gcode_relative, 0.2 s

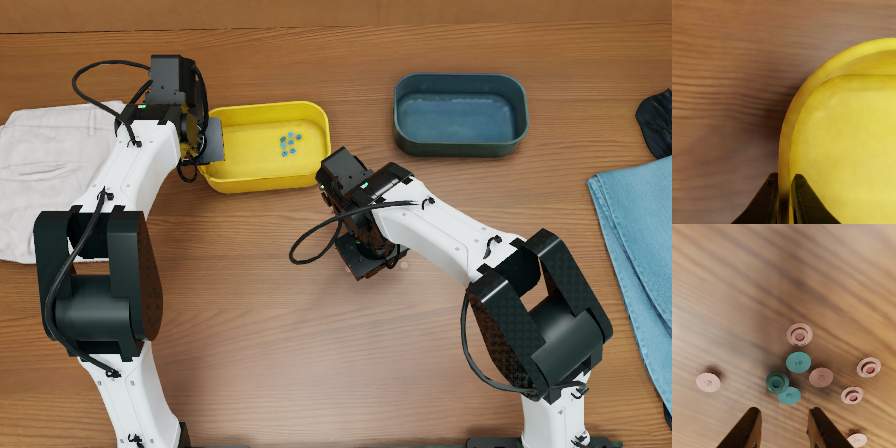R 301 -34 25, -1 -2 -100, 50 -86 1, 21. L 490 242 52, 38 3 -93, 8 -100 0, 4. Camera 31 29 905, 35 -1 -94, -3 -100 0

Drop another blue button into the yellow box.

T1 G91 G1 X0.0 Y-0.8 Z-6.2 A-0.2 B-0.1 C0.2 S20.1
T2 G91 G1 X0.0 Y0.0 Z0.0 A0.0 B0.0 C0.0 S0.9
